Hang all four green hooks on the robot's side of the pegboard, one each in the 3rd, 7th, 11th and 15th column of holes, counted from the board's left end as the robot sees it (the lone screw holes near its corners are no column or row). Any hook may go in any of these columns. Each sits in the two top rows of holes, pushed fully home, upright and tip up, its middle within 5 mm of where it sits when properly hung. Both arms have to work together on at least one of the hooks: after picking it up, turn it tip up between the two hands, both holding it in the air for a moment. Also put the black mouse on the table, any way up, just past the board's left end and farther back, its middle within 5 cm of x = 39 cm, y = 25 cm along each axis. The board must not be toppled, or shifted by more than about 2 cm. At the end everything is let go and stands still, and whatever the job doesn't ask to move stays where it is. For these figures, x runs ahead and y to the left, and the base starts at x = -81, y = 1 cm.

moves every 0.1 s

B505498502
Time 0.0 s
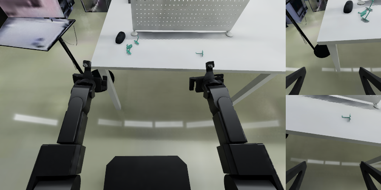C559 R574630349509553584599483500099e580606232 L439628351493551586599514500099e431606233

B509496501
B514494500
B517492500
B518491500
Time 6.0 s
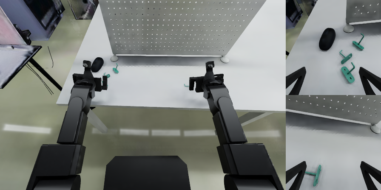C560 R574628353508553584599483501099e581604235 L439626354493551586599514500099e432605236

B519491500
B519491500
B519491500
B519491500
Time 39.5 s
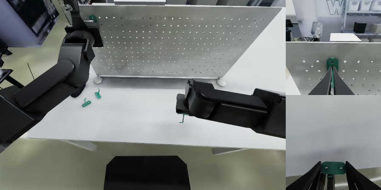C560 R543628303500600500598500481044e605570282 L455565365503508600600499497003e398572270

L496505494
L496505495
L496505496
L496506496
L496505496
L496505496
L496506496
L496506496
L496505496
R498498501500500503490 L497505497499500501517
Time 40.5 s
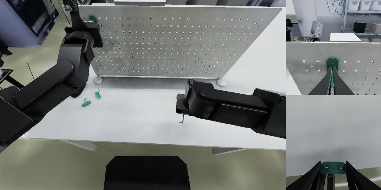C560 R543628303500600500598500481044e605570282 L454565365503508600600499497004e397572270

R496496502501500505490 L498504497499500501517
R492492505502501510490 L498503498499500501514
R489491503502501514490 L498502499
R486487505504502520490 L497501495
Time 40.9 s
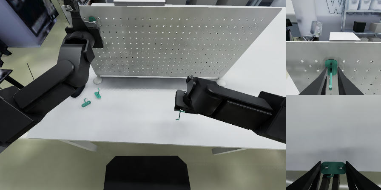C560 R537625306484599503597517483044e607574276 L455566365504509600600499496018e397572270

R482484508505502523490 L497502490
R483483508505503524490 L499502478
R482483510505503524490 L501504466499502501500
R481483510505503525490 L508511455499505501500
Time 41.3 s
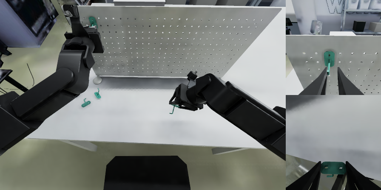C560 R530618309452587511586549485044e610582261 L456567358504509599600500496018e396573267

R479483511505503525490 L513512450501505501500
R478484511504503525490 L524519448501508500500
R481486512503503524490 L532524449501511499500
R483489512503503523490e477525471 L533527450501511500500e504521467
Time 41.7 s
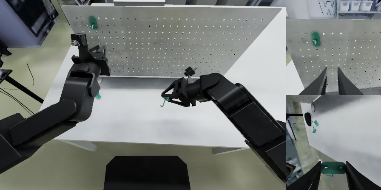C560 R520609313425564517563577491044e605591250 L465574340514505599599501486018e396579257

R483490512503504523490e473524473 L535529450500511499500e508522467
R481490511502504525490 L537530450499511497500
R483491512502503524490 L540527450500511498500
R484492513502503523490 L538526451501511499500
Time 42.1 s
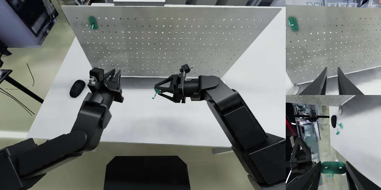C560 R511601317408532521532595497044e595598242 L480585322528502596596501472018e399586247

R483492512502503523490 L540528451500511498500
R485495510500502520490 L535528458500510499500
R488499509499502517490 L533528466499509500500
R493501508499502511490 L524522480499505501500e513512486
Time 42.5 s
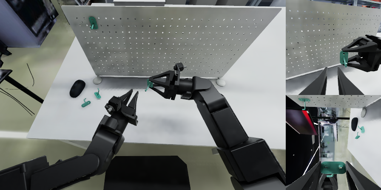C560 R505596320403505522506600502044e586603240 L494593308541499591591500459018e404592241

R496504505498502507490 L519516488499504501500e513510489
R499505502499501504490 L510509497
R501506501 L502505503
R501507500 L499502504
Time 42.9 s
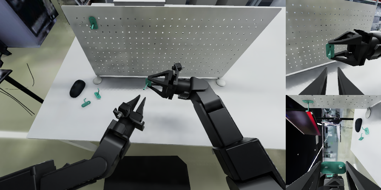C560 R503595321403501522501600502044e583604240 L499597306545501589589500455018e407594240

R501505500 L498500502
R501505500 L497499501
R501505500 L497499501
R501504500 L497499501
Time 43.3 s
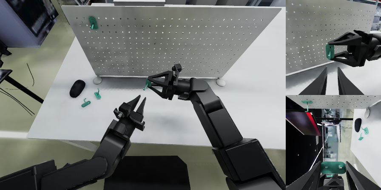C560 R504596321403501523501600501044e583604240 L499597306545501589589500455018e408594240

R501502500 L497499501
L498499501
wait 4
L502499506
L505500513
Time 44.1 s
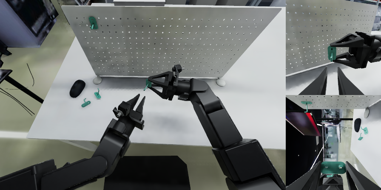C560 R504597321403501523501600501044e583604239 L499597307544501590590500456018e408594240

L508501521499501500500
L510500527
L508498525500500500500
L509501520
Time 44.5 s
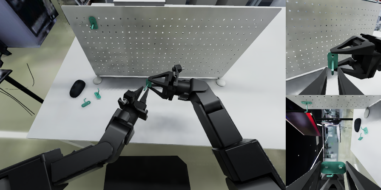C560 R504597321403501523501600501044e583604239 L502597315545501589589499455018e411595246

L507501513
L505501511
L503500507
L502500505
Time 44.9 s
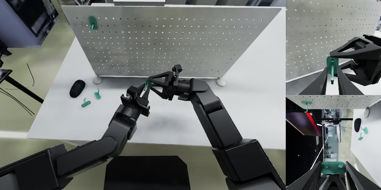C560 R504597321403501523501600501044e583604239 L504597318545501589589500455018e413595248

L501500503
L501500503
L501500503500500500481
L501500502500500500481
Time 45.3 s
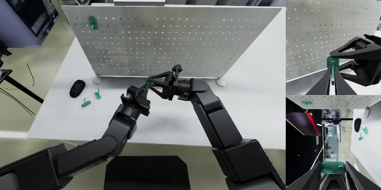C560 R504597321403501523501600501044e583604239 L504597319545502589589500455005e413595248

L501499501500500500493
hold
hold
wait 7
R500500500500500500519
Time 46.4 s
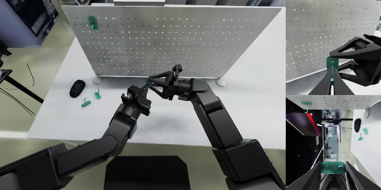C560 R504597321403501523501600501045e583604239 L504597319545502589589500455003e413595249

R500500500500500500519
R500500500500500500515
hold
L500502499
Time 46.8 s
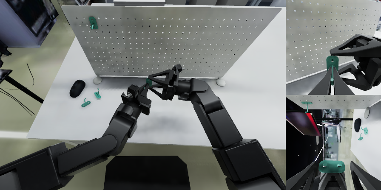C560 R504597321403501523501600501061e583604239 L504597319545501589589500455003e413595249

L500502499
L500502499
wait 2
R505499498
R511499497
R526500494500501498500
R539499493502502497500
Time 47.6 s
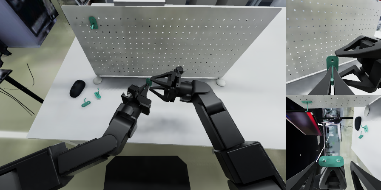C560 R508598319403500523500600499061e585603237 L504597319545501589589500455003e413595249

R548498493506504493500 L497495503500499500497
R547497493508505490500 L494492506500497500497
R537495494511506486496 L487481514501492500497
R531496496513507482500 L481470521502487499497
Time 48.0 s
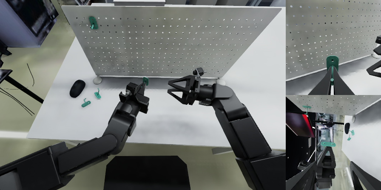C560 R524600317406512531515598508059e596600229 L500597322537505593593501462003e414595250

R525493496515507481493 L477454528503484498497
R524493497516508480500 L474447532503482497497
R524493496515508481495 L472444534504481497497
R523493496515507481500 L472445534504481498497
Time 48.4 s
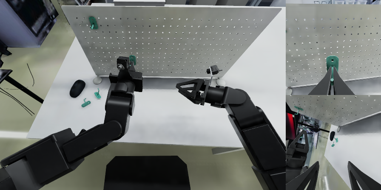C560 R533601317416530546543587523051e603596224 L488581335511505599599502489003e419595258

R523493496515507480495 L473449533504482498497e519495528
R523492497515507480500e511491484 L472452534504481499497e520493528
R522492496515507481494e508492482 L477468534502484499497
R521493497515508482500 L484476535502488500497
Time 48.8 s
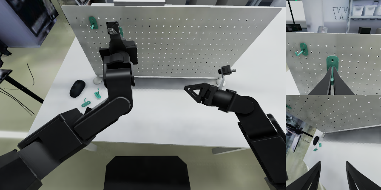C560 R542601317433540562568566531044e607593217 L479565347489501599599500511003e426592269

R521494496514508481495 L490489532500491500497
R522493497514507481500 L497496529501495500497
R521492497514507481495 L502502522
R522493497514507480500 L501503517
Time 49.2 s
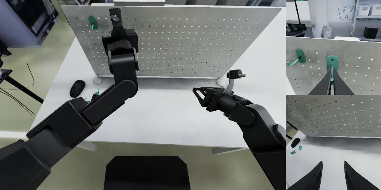C560 R551601317453543577587537532038e609591211 L479564357483501599599500517003e430590274

R520494496514507481495 L500501511
R520495496514507482500 L499498507
R515496495511506485500 L498495504
R511497495509505487500 L499495502
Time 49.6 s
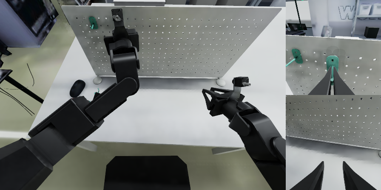C560 R561601316473538589596508525034e610589206 L479566359482501598598500518003e431590275

R505495497507503491500 L498495502
R502495498504501495500 L498495502
R500494499502500498500 L498495502
R499495499 L499496501
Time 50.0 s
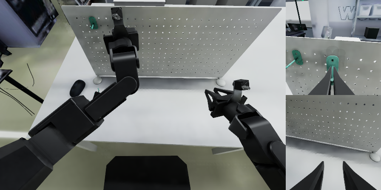C560 R562601316478536591597501523034e610589204 L479565359482501598598500518003e431590276

R499495499 L499498500
R498494499
R498495499
R498494500
R499495500
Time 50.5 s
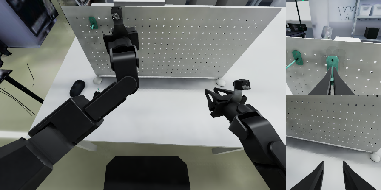C560 R562601315478535591597501523034e610589204 L479565359482501598598500518003e431590276

R499497500
R499498500
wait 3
L501500503
L501501506502501500497
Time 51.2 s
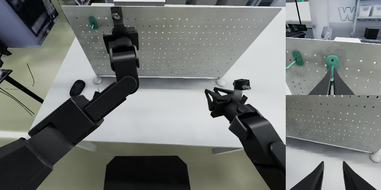C560 R562600315478535591597501524034e610589204 L479564360483499598598499517003e431590276

L502502509
L501503509
L502502509
L503501508
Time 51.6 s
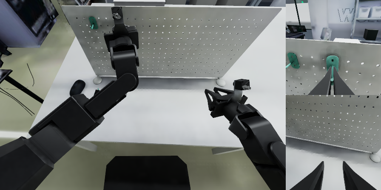C560 R562600315478535591597501524034e610589204 L479565362483498599599500517003e432589276

L502501506
L502502504
L502504503498500500497
L503507503496500500497
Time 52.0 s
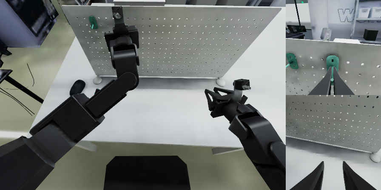C560 R562600315478535591597501524034e610589204 L479565363483498599599499517003e432589277

L504509503496500500497
L504510503497500500497
L506510503496500500497
L507511502496500500497
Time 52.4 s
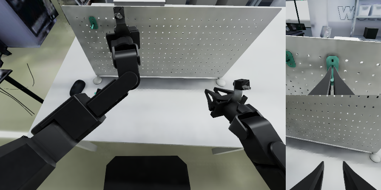C560 R562600315478535591597501524034e610589204 L480567364483501599599499517003e433589277

L507509501497501501497
L507509501497502501497
L504508501498506501497
L501509502498509500497
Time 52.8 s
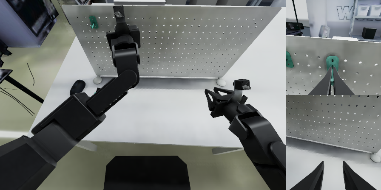C560 R562600315478535591597501524034e610589204 L481566365487501599599498513003e432589277

L499507500498511502498
L497506499498511501498
L496506497498509501498
L495506496498506501497
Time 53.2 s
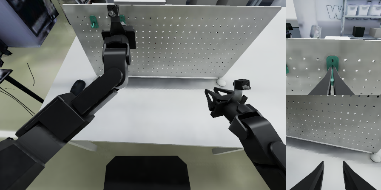C560 R562600315478535591597501524034e610589204 L480566365501501600600499499003e425588275

L496507496498503501497
L496507496
L497506496
L497505496
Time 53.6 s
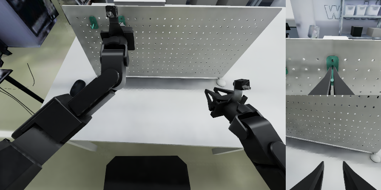C560 R562600315478535591597501524034e610589204 L480567364503502600600498497003e423588274

L497506497
L497506497
L497507498
L497506498
L497507498
L497506498
L496506499
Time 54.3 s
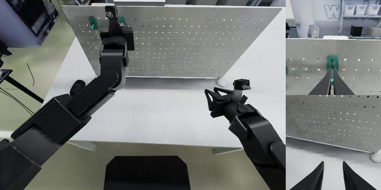C560 R562600315478535591597501524034e610589204 L480567364503502600600499497003e423587274

L497505499
L498504499
L499504499
L499504499
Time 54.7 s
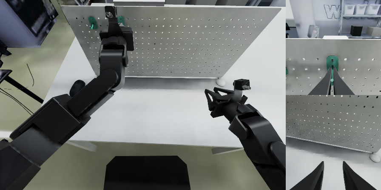C560 R562600315478535591597501524034e610589204 L480567364503502600600499497003e422587274

L499504499
L500503499
L500503499500500500517
L501502499500501500517
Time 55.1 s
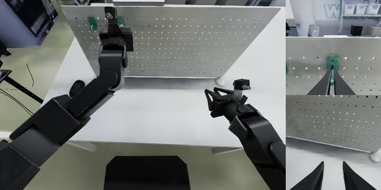C560 R562600315478535591597501524034e610589204 L479568363503503600600500497011e422588273

L501500500500501500514
L501492503
L501491498
L501493493
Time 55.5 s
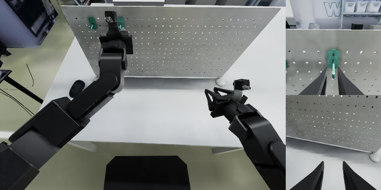C560 R562600315478535591597501524034e610589204 L479570363503505600600500497019e421588272

L500496482500500500500
L501496471500500499500
L500507464494500497500
L496514462490499496500
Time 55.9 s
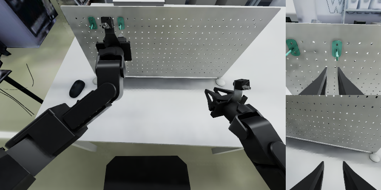C560 R562600315478535591597501524034e610589204 L476572353499511599600498501019e420590268

L490516468487496495506
L487521472483495494506
L487524477481494493508
L483524478480493493505e500506486
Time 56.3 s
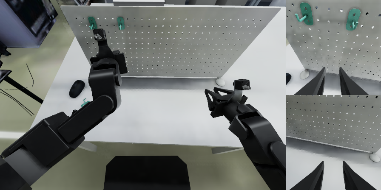C560 R562600315478535591597501524034e610589204 L471583342492538592599492511027e419592263

L482525479480493493506e500506486
L481524479481492492500
L483524481480492493506
L481524484480492494500
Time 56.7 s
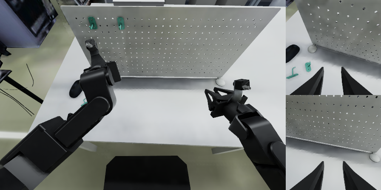C560 R562600315478535591597501524034e610589204 L464595333489566574596488525033e418594259

L478526491481492494505
L475529496480491495500
L474539503478491495500e501498497
L483522507487494498500e504496497
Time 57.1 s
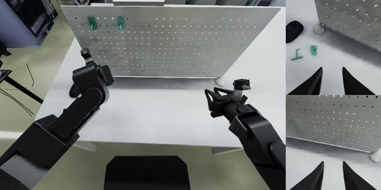C560 R562600316478534591597501524034e610588204 L456608331489585552592489538036e415592259

L489502506496496502500e493486509
L493506505491495497500
R502502499 L487516510483496496500
R501502499 L465516523483493501500
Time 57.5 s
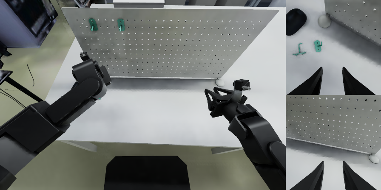C560 R562600316478533592597500524034e610589204 L452616333492593535589491546037e409583268

R501503499 L474530516479490496500
R501503499 L476535512478491497500
R501503499 L477527515482492498505
R501503499 L480519516486493498505
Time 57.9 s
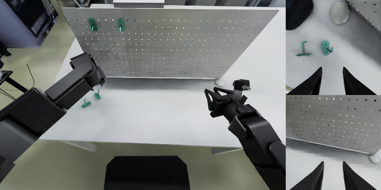C559 R562597318477534591597500524034e611585207 L444625338496600506583500556039e409575276

R501503499 L488515509490495498500
R501503499 L494510507494496499500e502488514
R501502500 L504502506497499498500e502490512
L500495509
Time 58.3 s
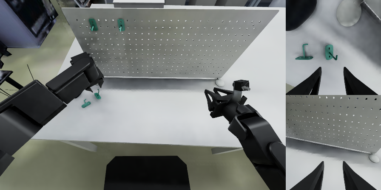C559 R563598318477534591597500524034e611585207 L441629339498600497581504559041e409572279

L501497505
L502498503
L503497503
L503497503
L503497503
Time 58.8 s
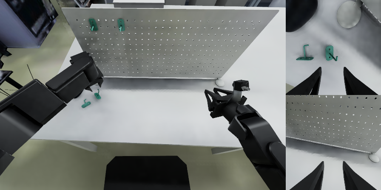C559 R563598318477534591597500524034e611585207 L441629339497600497580504559041e409572280

L501498503
L502499501
L502499500
L502499501
L502499501
L502499500
L502499500
L502499500
L502499500
L502499500
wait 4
L500507500
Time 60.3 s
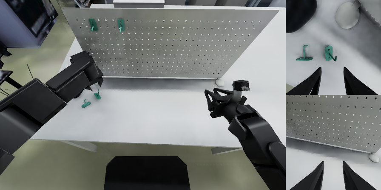C559 R563598318477534591597500524034e611585207 L441629340497600498581504559041e409572280

L499513499
L500522496
L497529492e503506496
L497532489497498500500e502504497
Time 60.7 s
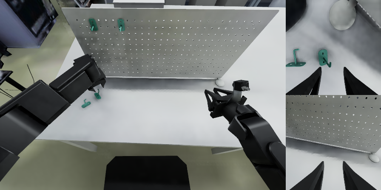C559 R563598318477534591597500524034e611585207 L443635341500600500581500559041e411574280

L492525493499500503500
L494518494498499501495
L498516492497499501495
L498511494
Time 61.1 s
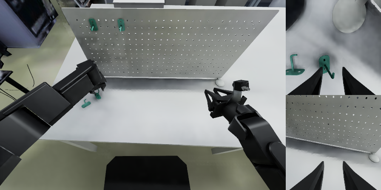C559 R563598318477534591597500524034e611585207 L442640341498600499581503559036e412575279

L497508495
L497506495e497497500
L497506495e497497500
L493503497
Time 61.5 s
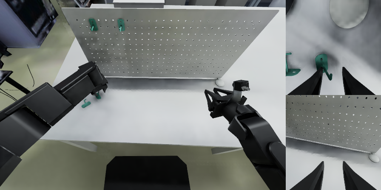C559 R563598318477534591597500524034e611585207 L443642340499600498581502559036e413575280

L492502498
L495502497
L496501498
L496500499
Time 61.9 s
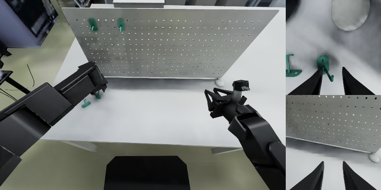C559 R563598318477534591597500524034e611585207 L443642340498600498581503559036e413575279

L495500499
L496500499
L498500499
hold
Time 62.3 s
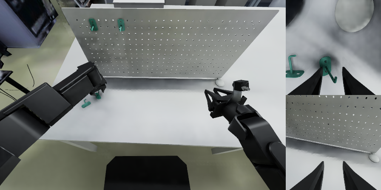C559 R563598318477534591597500524034e611585207 L442642340498600498581503559036e412574279

hold
hold
L500499500500500500464
L500500500500500499464
L500500500500500499478
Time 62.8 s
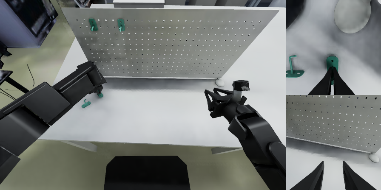C559 R563598318477534591597500524034e611585207 L442641340498600498581503559003e412574280

hold
L500501498
L500501498
hold
L500501498
L500501498
L500501498
L500498498
L500494498
L501484499501501501497
